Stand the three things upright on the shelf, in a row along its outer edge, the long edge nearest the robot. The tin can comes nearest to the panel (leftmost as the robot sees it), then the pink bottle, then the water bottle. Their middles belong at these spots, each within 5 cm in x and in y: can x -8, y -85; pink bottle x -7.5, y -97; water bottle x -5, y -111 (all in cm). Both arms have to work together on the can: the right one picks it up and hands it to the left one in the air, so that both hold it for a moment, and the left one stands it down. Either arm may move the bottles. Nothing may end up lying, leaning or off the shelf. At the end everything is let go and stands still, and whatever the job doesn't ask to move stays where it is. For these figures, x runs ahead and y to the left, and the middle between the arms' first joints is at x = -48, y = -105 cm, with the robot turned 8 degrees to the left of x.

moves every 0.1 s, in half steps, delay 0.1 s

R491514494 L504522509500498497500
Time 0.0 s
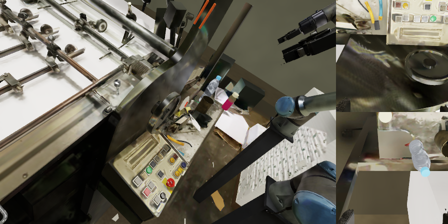C537 R680521516461589522449498414087 L583516359457586526447499415087

R480526490500502500500 L506544518501496494500
R465548478496510498500 L511574532506486478500
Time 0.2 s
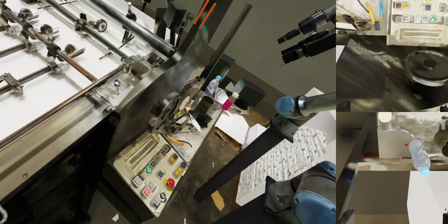C537 R679523515461589522449498414087 L583518360457587526447499415087

R457560474493518497500 L512588538512476465500
R445578468489530495500 L516598543514468451500
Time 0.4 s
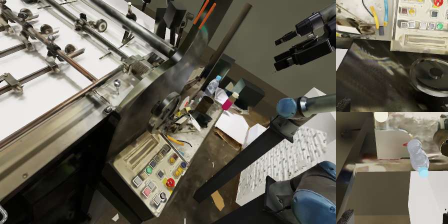C537 R676527513462590522446498416087 L584525363462589526451505413087

R438586466488540497500 L515594541514466448500
R433592462485546496500 L514590539516466447500
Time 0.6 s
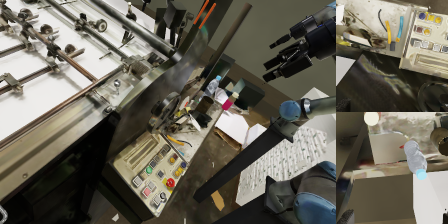C537 R671534510465591523438496422087 L585534367474593527462516409087

R435594461484548494500 L514590539516466447500
R435592461484546494500 L516592540514466448500
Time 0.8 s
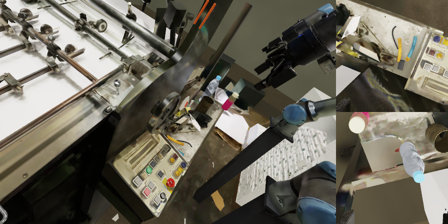C537 R664542507470592523427493432087 L587542370487595529476526406087

R435592461484546494500 L516592540514466448500
R435592461484546494500 L516590540514466448500
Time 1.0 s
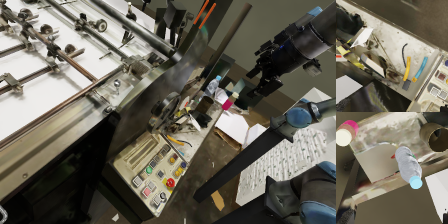C537 R658550503475594522417491444087 L588550374500594533491533406087

R435594461484548494500 L514588539516466447500
R435592461485548493500 L514588539516466447500
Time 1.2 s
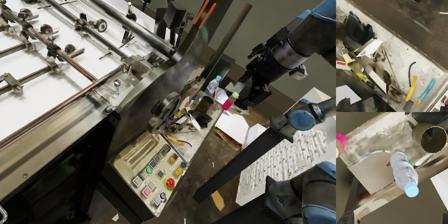C537 R652559500480596521410490458087 L590558378511592538507537408087

R433590462486548495500 L514590539516464447500
R434590463485546496500 L515590541515464445500
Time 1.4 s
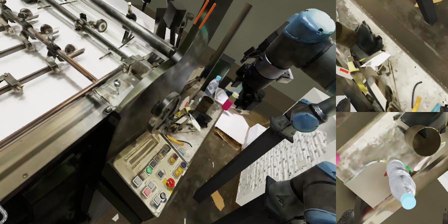C537 R647567496485597519404490473087 L591566381522587544523540411087

R434592463485546496500 L515590541515466445500
R437594464484546494500 L514588539514466448500
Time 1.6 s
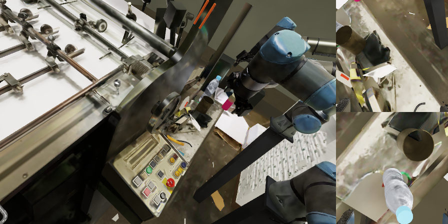C537 R641576493488598516401490488087 L592575385531580552540538417087

R440596464484548494500 L514588539514466448500
R448602469484548494500 L512588541514466448500
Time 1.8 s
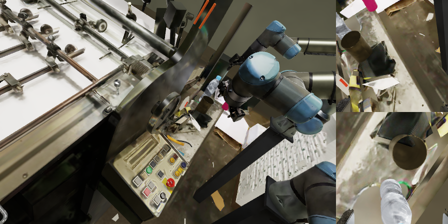C537 R635584489493599513400492503087 L593583389538572559555534423087

R453604472485548496500 L512588541516466447500
R462608478486544495500 L512588541516466447500
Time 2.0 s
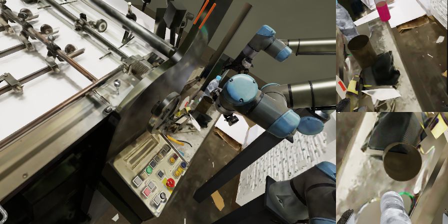C537 R630594486496600508402494518087 L594591393542562566568527432087

R467608482486544495500 L514588539515466445500
R479598488489532495500 L514590539513468449500
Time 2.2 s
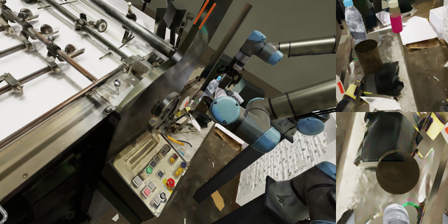C537 R627604484498600504405497532087 L596598396544551574579518441087

R487584492492522499500 L514594539512470455500
R495560496497508500500 L512580533507482473500
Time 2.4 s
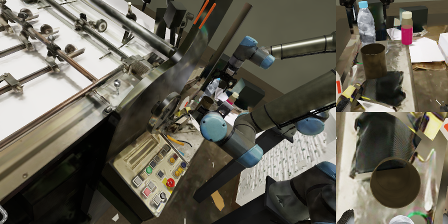C537 R625612483500600501409499542087 L596607400543541581586508450087

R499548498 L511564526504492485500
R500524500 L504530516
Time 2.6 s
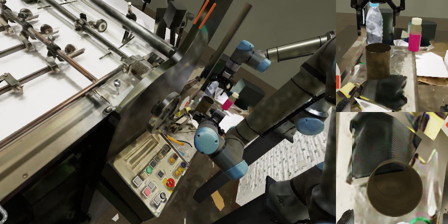C537 R625617483500600500410500544087 L598614403542535584589501455087

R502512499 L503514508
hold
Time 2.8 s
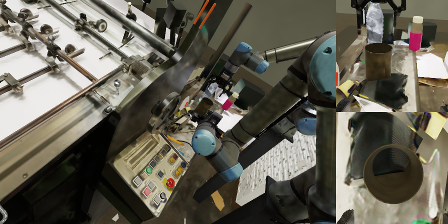C537 R625620483500600500410500544087 L598617404542534584589500455087

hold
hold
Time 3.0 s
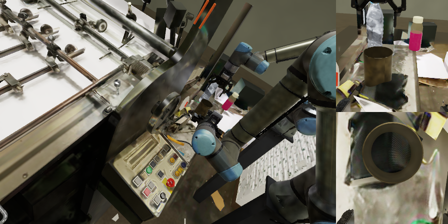C537 R625620483500600500410500544087 L598617404542534584589500455087

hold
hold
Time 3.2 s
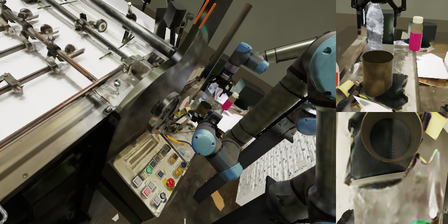C537 R625620483500600500410500544087 L598617404542534584589500455087

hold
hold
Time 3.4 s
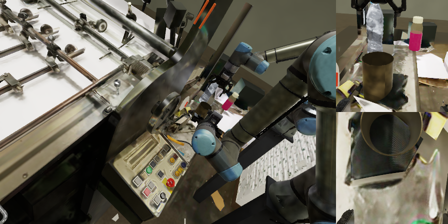C537 R625620483500600500410500544087 L598617405542534584589500455087

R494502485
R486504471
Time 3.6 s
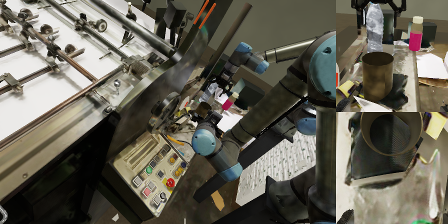C537 R625620483500600500410500544087 L598617405542534584589500455087

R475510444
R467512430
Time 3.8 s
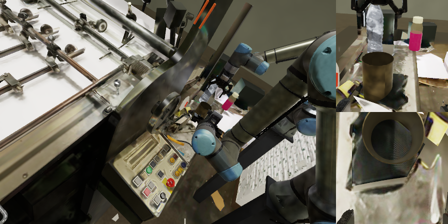C537 R623620479500600500410500544087 L598617405542534584589500455087

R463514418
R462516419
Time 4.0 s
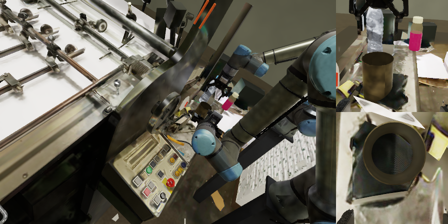C537 R621622472500600500410500544087 L598617405542534584589500455087

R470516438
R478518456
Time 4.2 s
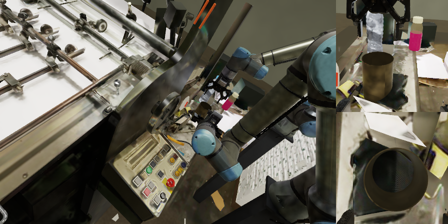C537 R618623465500600500410500544087 L598617405542534584589500455087

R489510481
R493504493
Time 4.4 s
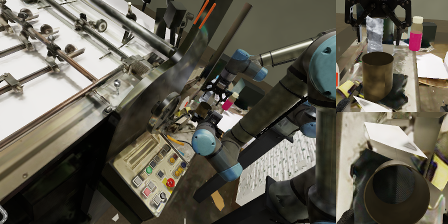C537 R616625462500600500410500544087 L598617405542534584589500455087

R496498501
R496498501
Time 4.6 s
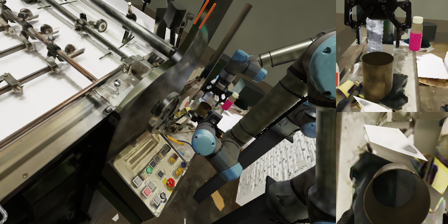C537 R616625461500600500410500544087 L598617405542534584589500455087

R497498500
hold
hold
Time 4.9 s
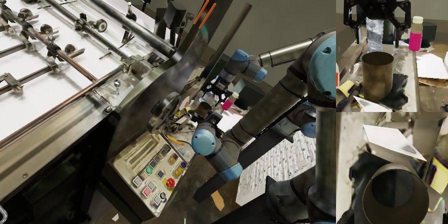C537 R616625461500600500410500544087 L598617405542534584589500455087

hold
R500514500
R500530497
R500556493
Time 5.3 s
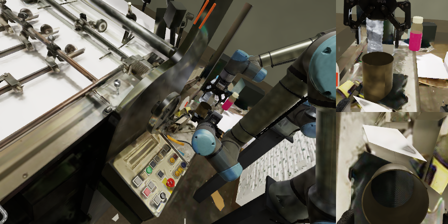C537 R615626461500600500410500544087 L598617405542534584589500455087

R497568490
R497560490
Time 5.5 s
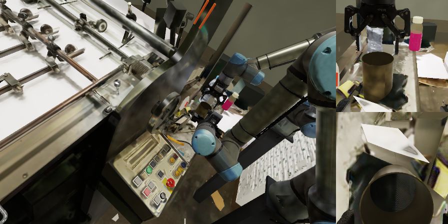C537 R615632461500600501410500544087 L598617405542534584589500455087

R497544492
R499522496
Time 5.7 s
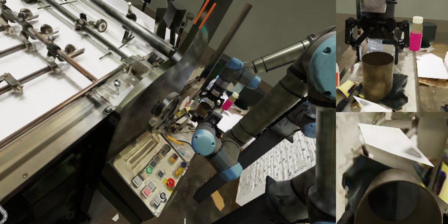C537 R615637460500600500410500544087 L598617405542534584589500455087

R499510498
hold
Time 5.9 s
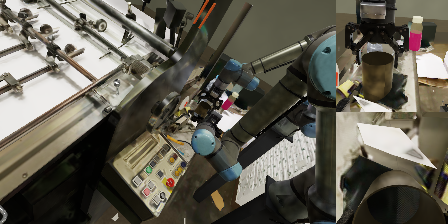C537 R615639459500600500410500544087 L598617405542534584589500455087

hold
R500498500500500500460
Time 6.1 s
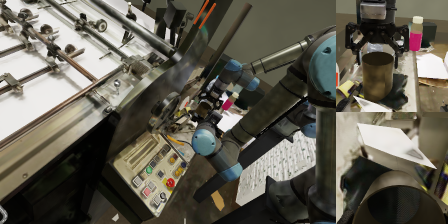C537 R615639459500600500410500544087 L598617405542534584589500455087

R500496500500500500460
R500496500500500500460
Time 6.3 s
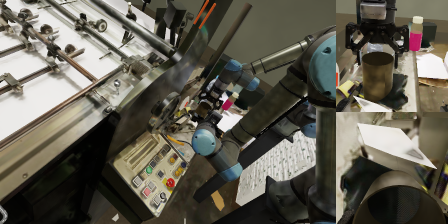C537 R615639459500600500410500544082 L598617405542534584589500455087

R500490500500500500460
R500494500500500500460
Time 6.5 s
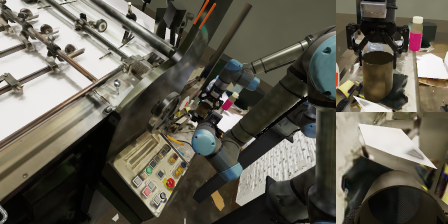C537 R615638459500600500410500544078 L598617405542534584589500455087

R500494500500500500460
R498496501
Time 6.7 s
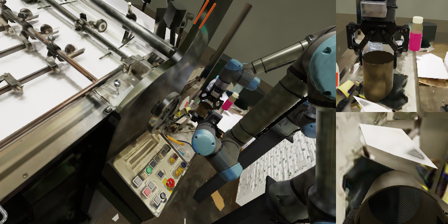C537 R615638459500600500410500544078 L598617405542534584589500455087

R498496501
hold
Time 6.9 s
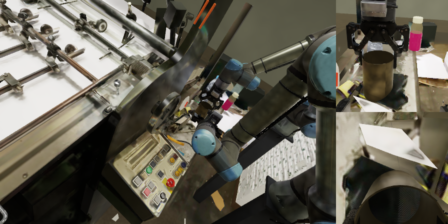C537 R615638459500600500410500544078 L598617405542534584589500455087

hold
hold
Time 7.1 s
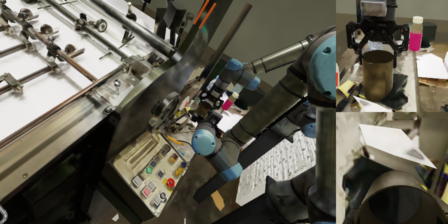C537 R615638459500600500410500544078 L598617405542534584589500455087

R500482500
R500466500
R496436484
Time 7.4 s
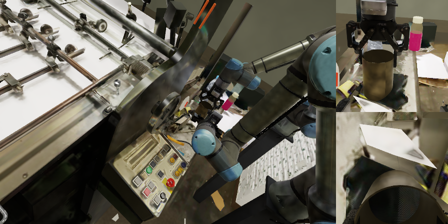C537 R615636459500600500410500544078 L598617405542534584589500455087

R491422467
R481422425
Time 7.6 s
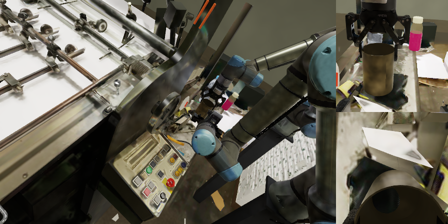C537 R615630458500600500410500544078 L598617405542534584589500455087

R474438398
R469460372
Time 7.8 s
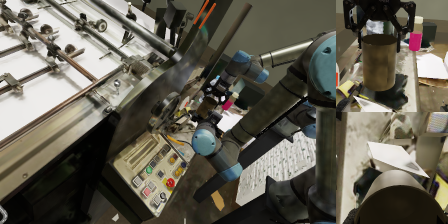C537 R613623451500600500410500544078 L598617405542534584589500455087

R468474370
R472486379
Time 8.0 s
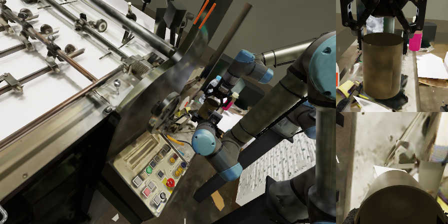C537 R610619439500600500410500544078 L598617405542534584589500455087

R476494394
R482498424
